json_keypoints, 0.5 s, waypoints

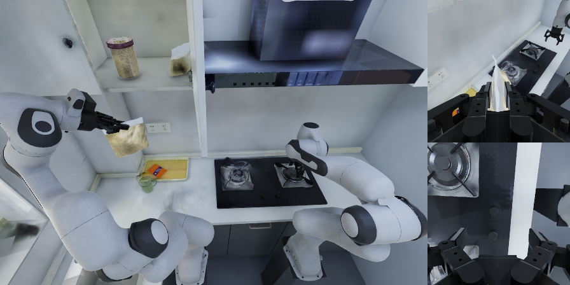R 321 -303 294, -2 -1 -100, -100 -4 2, 85. L 230 517 732, 51 -61 -61, -77 -63 -2, 19. Camera -384 201 1193, 73 -4 -68, -5 -100 0
{"right": {"points": [324.1, -301.8, 414.2, 373.6, -301.5, 292.9, 268.8, -305.4, 295.5]}, "left": {"points": [168.4, 589.6, 804.7, 215.0, 504.7, 731.2, 244.8, 529.2, 731.9]}}

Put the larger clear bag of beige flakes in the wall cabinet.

{"left": {"points": [126.6, 471.8, 998.7, 227.6, 443.9, 939.4, 231.1, 463.8, 939.5]}}
